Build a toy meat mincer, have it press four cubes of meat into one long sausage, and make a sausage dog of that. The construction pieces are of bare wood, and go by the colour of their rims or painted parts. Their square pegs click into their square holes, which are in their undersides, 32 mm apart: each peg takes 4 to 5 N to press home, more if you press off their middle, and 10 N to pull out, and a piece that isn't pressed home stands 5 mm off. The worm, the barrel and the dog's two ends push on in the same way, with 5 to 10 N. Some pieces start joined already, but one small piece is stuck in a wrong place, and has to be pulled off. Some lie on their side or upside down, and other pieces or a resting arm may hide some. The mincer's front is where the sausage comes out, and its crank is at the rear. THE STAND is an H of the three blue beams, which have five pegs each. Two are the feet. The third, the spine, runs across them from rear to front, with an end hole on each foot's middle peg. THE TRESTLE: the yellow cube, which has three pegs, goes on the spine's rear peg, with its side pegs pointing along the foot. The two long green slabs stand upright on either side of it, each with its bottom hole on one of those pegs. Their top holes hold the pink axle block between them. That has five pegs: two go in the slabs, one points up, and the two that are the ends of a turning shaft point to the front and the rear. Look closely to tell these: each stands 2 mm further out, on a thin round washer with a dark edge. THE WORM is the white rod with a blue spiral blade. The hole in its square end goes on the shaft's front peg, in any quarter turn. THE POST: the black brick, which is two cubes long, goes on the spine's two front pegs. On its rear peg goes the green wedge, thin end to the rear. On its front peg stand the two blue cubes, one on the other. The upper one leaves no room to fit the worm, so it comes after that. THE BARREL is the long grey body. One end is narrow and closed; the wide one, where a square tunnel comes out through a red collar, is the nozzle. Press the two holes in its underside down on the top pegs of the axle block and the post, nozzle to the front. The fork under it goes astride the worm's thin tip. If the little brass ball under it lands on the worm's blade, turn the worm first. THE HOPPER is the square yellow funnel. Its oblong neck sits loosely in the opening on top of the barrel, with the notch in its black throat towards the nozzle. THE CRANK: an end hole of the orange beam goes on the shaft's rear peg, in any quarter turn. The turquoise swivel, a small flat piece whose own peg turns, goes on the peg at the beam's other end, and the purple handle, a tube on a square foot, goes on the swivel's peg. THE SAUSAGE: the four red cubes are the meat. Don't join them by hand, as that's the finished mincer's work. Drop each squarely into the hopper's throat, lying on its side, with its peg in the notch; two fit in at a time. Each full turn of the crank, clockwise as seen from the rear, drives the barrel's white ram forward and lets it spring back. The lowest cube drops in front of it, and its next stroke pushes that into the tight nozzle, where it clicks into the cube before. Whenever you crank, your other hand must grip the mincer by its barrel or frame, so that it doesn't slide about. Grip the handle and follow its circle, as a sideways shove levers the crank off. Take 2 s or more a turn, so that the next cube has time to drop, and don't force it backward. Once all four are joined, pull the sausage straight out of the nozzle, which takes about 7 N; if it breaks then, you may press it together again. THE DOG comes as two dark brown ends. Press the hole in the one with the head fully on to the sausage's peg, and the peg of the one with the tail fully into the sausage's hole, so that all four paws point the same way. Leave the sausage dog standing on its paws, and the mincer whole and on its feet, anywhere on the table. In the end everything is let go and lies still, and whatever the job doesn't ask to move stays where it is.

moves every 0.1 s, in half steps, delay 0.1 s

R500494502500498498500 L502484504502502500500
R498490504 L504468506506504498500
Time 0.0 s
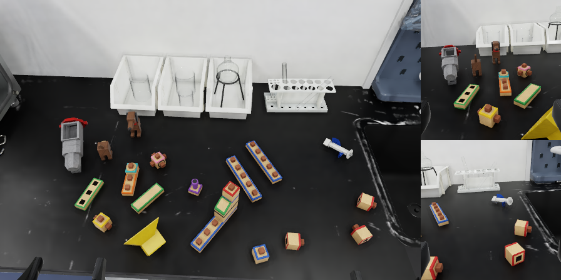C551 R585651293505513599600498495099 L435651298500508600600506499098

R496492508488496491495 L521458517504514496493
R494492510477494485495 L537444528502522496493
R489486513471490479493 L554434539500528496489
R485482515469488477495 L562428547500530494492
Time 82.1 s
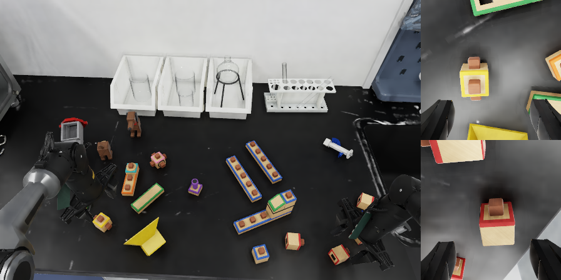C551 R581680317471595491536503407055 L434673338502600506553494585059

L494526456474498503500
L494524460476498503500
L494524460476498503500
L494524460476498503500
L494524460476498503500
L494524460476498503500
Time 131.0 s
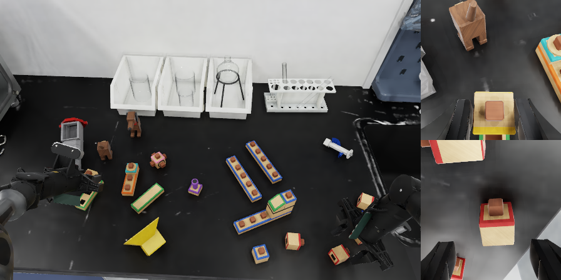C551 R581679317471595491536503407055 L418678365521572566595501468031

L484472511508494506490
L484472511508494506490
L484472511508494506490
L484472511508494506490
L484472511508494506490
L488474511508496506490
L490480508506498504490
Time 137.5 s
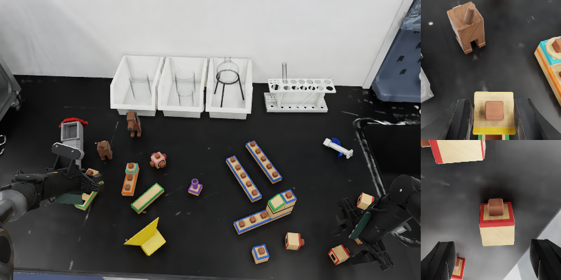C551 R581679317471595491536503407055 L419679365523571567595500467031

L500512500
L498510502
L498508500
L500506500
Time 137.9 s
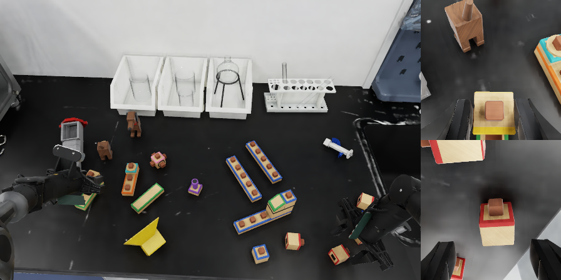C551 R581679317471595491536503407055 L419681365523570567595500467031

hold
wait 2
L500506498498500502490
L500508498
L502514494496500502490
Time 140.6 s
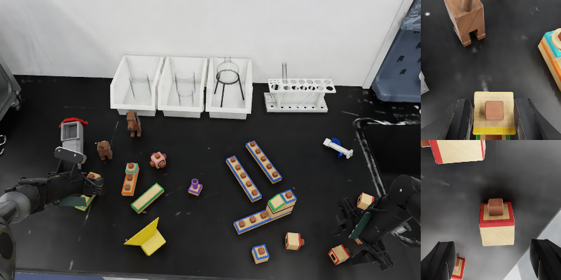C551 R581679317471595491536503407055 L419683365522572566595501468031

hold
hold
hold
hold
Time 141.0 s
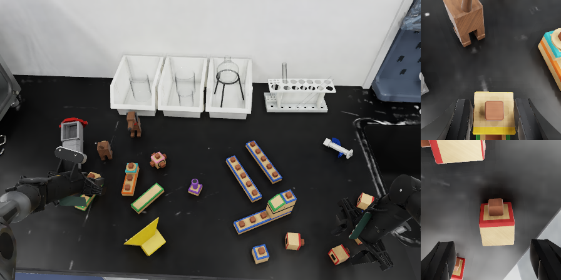C551 R581679317471595491536503407055 L419683365521572566595501468031

hold
L500502500500500500514
L500500500500502500508
L500500502502502500523
L498494502502500500517
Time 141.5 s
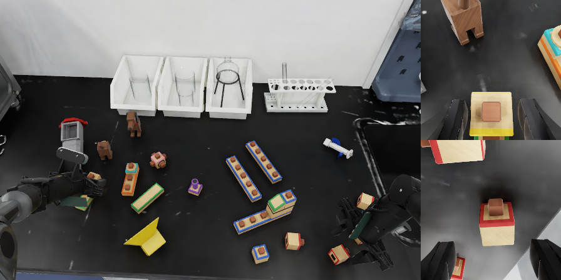C551 R581679317471595491536503407055 L419684365522573565595501468047

L496488500504500500509
L496484500
L492472490
L489462482
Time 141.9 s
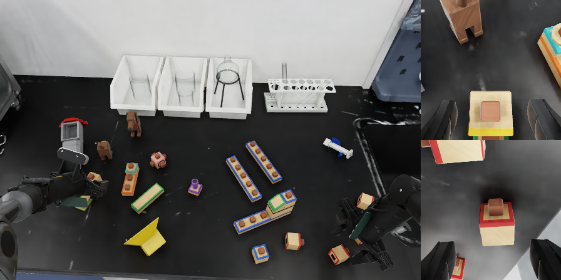C551 R581679317471595491536503407055 L419684365522573565594501467055

L487442475506500500500
L488428469506502498500
L501410484508502496500
L516398503510504496500
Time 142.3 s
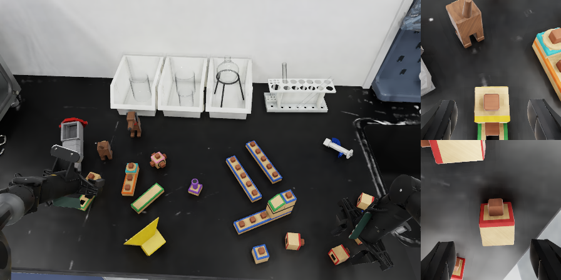C551 R581679317471595491536503407055 L418675362522571566594502466055

L533394524508504494500
L548392538506506494500
L556414535498502492500
L555434529492500492500
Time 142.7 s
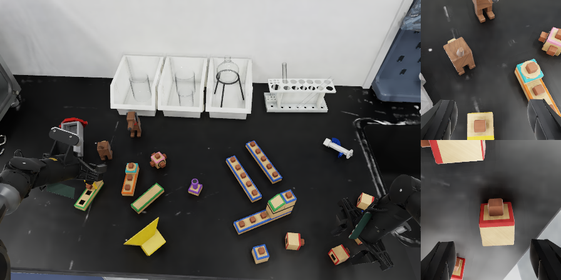C551 R581679317471595491536503407055 L426662367528570565592499461055

L551460522486494493505
L547478520482490495505
L539494516478484497500
L535500514476482499500
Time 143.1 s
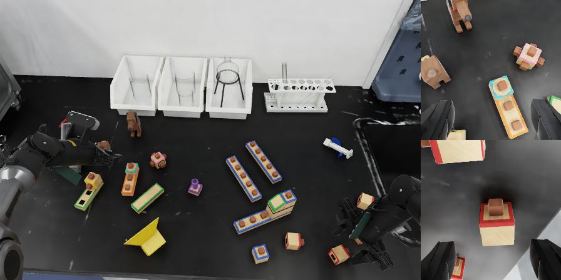C551 R581679317471595491536503407055 L436659369529578556593492463060

L527504513476476503500
L523510511478474507500
L516522505478470511500
L512530499477468513500
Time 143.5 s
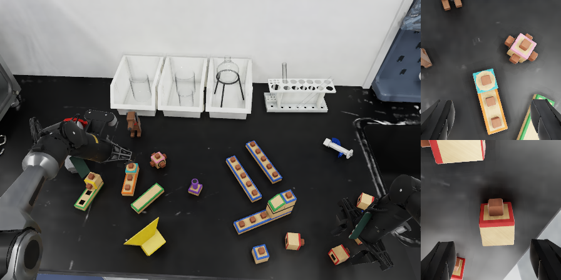C551 R581679317471595491536503407055 L442663369520588543596490475060

L504536496481470513500
L496536496485474513500
L492528498491480512500
L490512502496486510500
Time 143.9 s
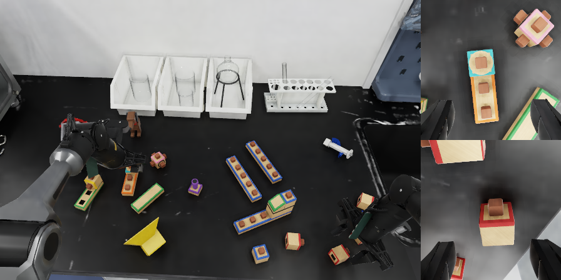C551 R581679317471595491536503407055 L445672366508595531599495490060

L488506507500490508500
L486504509502492508500
L486504509502494506500
L488502509504496506500
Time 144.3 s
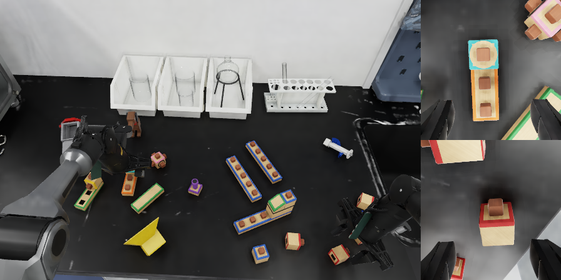C551 R581679317471595491536503407055 L445676365504596527600497495060

L488500509504496506500
L488498509504496506500
L488500511506496506500
L487500513506498506500
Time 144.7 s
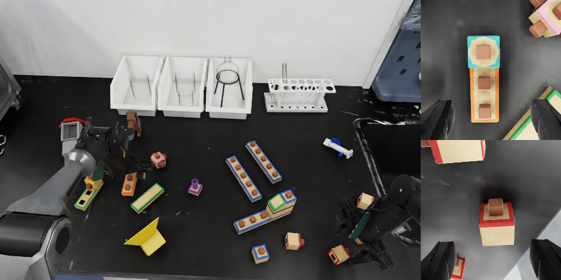C551 R581679317471595491536503407055 L445679364503597525600498497060

L487496513506500506500
L487492513508500504500
L489488513508500504500
L489484513510500504500
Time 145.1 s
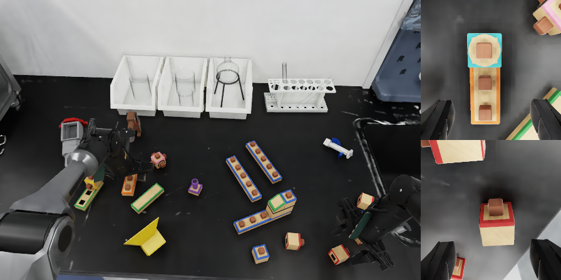C551 R581679317471595491536503407055 L445680364502597524600499497060

L487484513510500504500
L489484513510500504500
L489484513510500504500
L487486513508500504500
L487486513508500504500
L489484513508500504500
L486484511510500504500
L487484513510500504500
L489484513508500504500
L486484511508500504500
L486484511508500504500
L487486513508500504500
L487488513508500504500
L485494515510500504500
L485500519510500504500
L485508521510500504500
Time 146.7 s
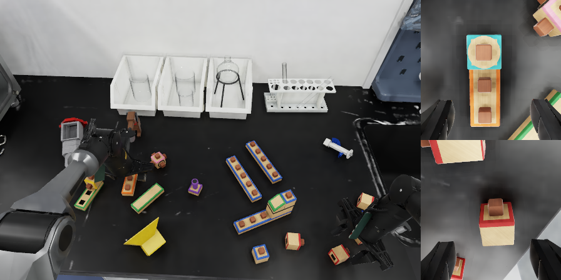C551 R581679317471595491536503407055 L445681365502597525600499497060

L483518521508500504500
L483510517508500506500
L483508517508500506500
L483506517508500504500
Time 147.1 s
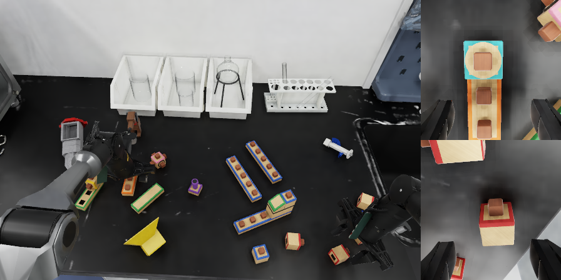C551 R581679317471595491536503407055 L445685366502597525600499497060

L485506517508498504500
L485502515508500504500
L485500515510500504500
L485500515510500504500
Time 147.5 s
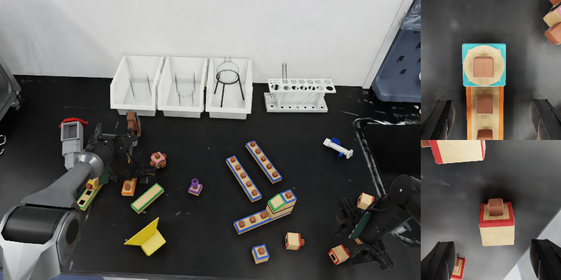C551 R581679317471595491536503407055 L445688367502597525600499497060

L485502515508500504500
L485500515508500504500
L485496515508500504500
L485490515510500504500
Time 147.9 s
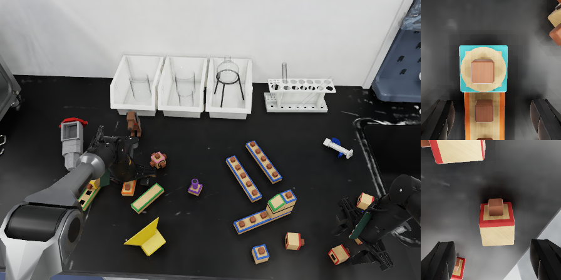C551 R581679317471595491536503407055 L445690367502597524600499497060

L485486515510500504500
L485484513510500504500
L484486511508500504500
L484486511508500504500
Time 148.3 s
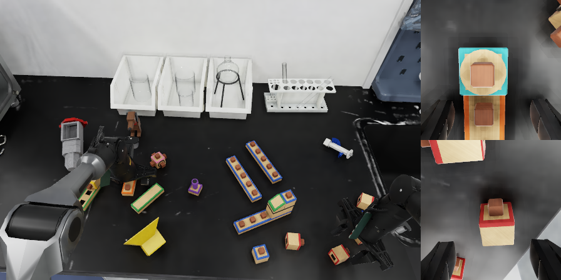C551 R581679317471595491536503407055 L445691368502597525600499497060

L484486511508500504500
L484486511508500504500
L484484511508500504500
L486486511508500502500
L490488506506500502500
L490488506
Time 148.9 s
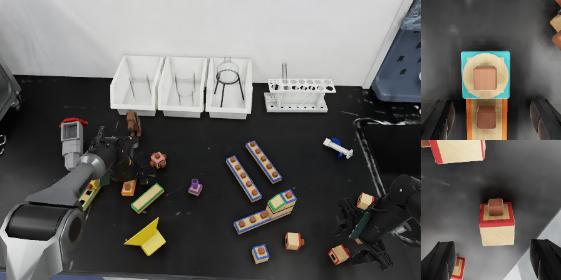C551 R581679317471595491536503407055 L444691368501597526600500497060

L492488504
L492486504
L492486504
L492486506
L492486506
L492486504
L492486506
L492486506
L492486506506500502460
L492486504506500502460
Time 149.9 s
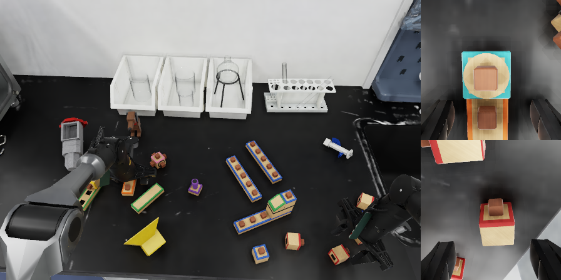C551 R581679317471595491536503407055 L444691368501597526600500497046

L492486506506500500460
L492486504504498500470
L494486504504500500470
L492486504504500502470
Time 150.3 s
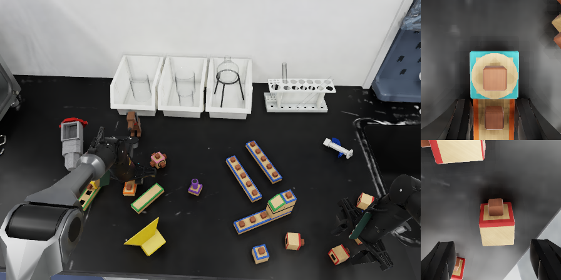C551 R581679317471595491536503407055 L444691368500596526600500497031

L492486504
L492486504
L494486504
L494486504
L494486504
L494488504
L494488504
L494488504
L496488504
L496488504
L496488504
L498488504
L498488504
L498490504
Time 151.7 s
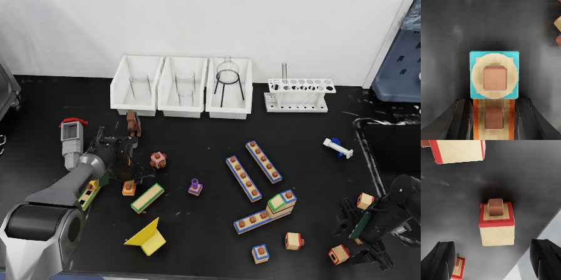C551 R581679317471595491536503407055 L444690368500596527600501496031

L498490504
L498490504
L498492504
L498492504
L498490504
L498490504
L498492504
L498492504
L498490504
L500486502
L500480502
L498458502504502498490
L496440502506506498490
L488416505510518502490
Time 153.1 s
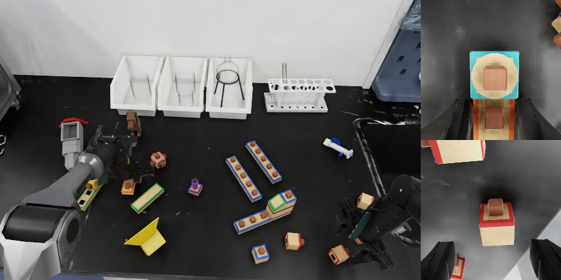C551 R581679317471595491536503407055 L443687368500596527600501496031

L484404507516528501490
L480408499516538505490
L478418493514542507490
L475440479510546508490
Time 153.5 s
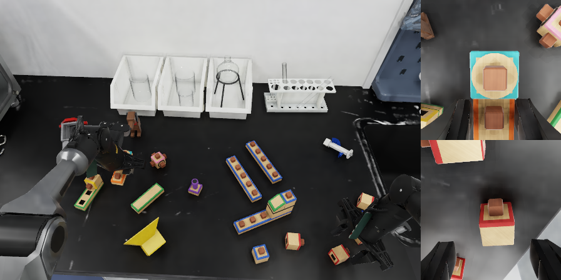C551 R581679317471595491536503407055 L439673368503594534598505478031

L475458469506548508490
L478480459502550508490
L480492453498550508490
L483502447498550508490
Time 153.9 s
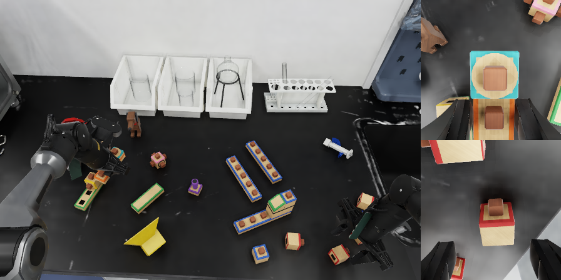C551 R581679317471595491536503407055 L433667362507594535588510453031

L485508445498550506490
L489520438496550504490
L491530436492548502490
L497544432488544499490
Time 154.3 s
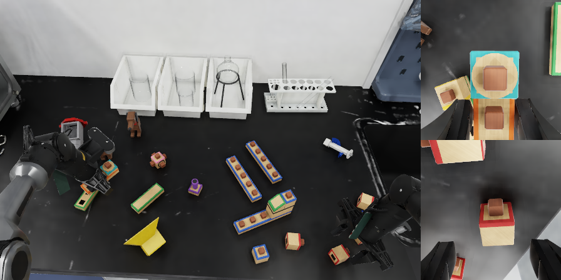C551 R581679317471595491536503407055 L429669352512595530570513430031

L503552430486540495490
L507550440486532493490
L512550447486526491490
L514548455486520491490
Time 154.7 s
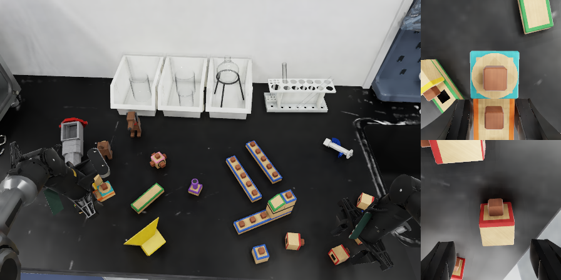C551 R581679317471595491536503407055 L427675342517596521555509417031

L516546459485516489490
L516542463487512489490
L517534473490508490490
L515534479492504490490
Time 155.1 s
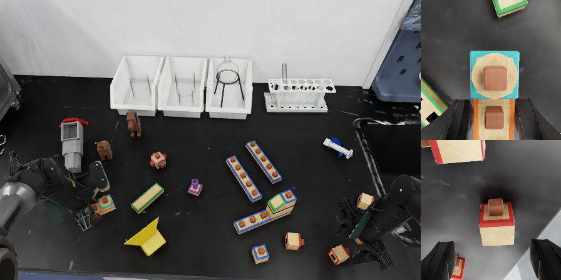C551 R581679317471595491536503407055 L428680336520597515548504412031

L515532485492502490490
L515534485492502490490
L515534487492502490490
L513538485490500490490
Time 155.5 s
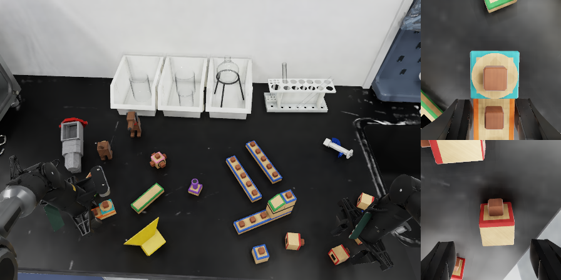C551 R581679317471595491536503407055 L428682335520597515546504411031

L513534487490500490490
L515534487490500490490
L516534489492498490490
L516532489492498490490
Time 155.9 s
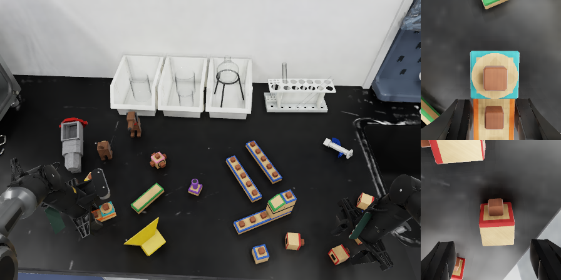C551 R581679317471595491536503407055 L428683335521597515546504411031

L516528489492498490490
L514524491490498492490
L514524491490498492490
L514524489490498490490
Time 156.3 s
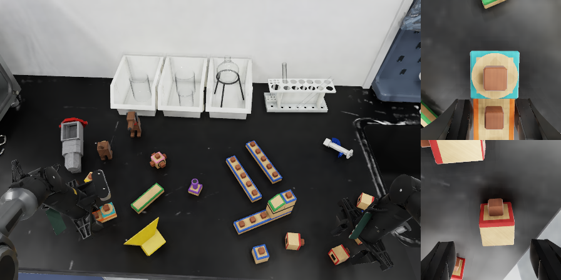C551 R581679317471595491536503407055 L428684335521597515546504411031

L512522489490498492490
L514522491490498492490
L514522491490498492490
L512522489492498492490
L512520491492498492490
L512520491492498492490
L514520489490498490490
L514520489490498490490
L514520489490498492490
L514520491492498492490
L514524491492498492490
L512526491492498492490
L512530493492496492490
L512536493492496494490
L512536491490498494490
L512538489490498494490
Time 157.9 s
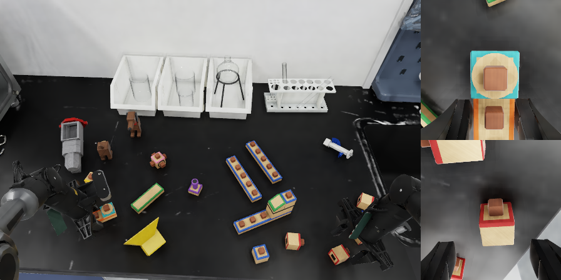C551 R581679317471595491536503407055 L427686336520597516547505412031

L512538489490498494490
L512536489490498494490
L513534487490498494490
L513530487490498494490
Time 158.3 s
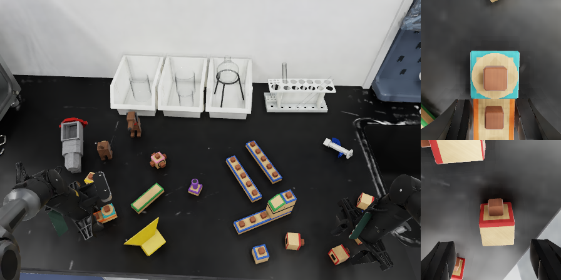C551 R581679317471595491536503407055 L427688336519597516547505412031

L513526487490498494490
L515524487490498492490
L515524487490498492490
L515524487490498492490
L515524487490498492490
L515524487490498492490
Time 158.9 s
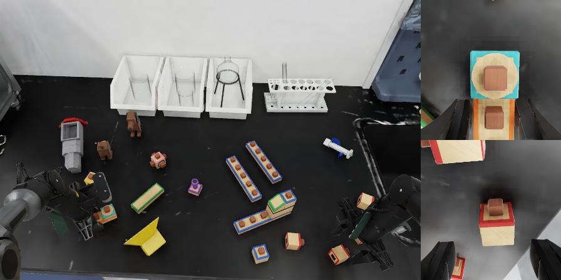C551 R581679317471595491536503407055 L427689336519597515547505412031

L514520489492500494490
L512512491494500496490
L508504496
L506504496
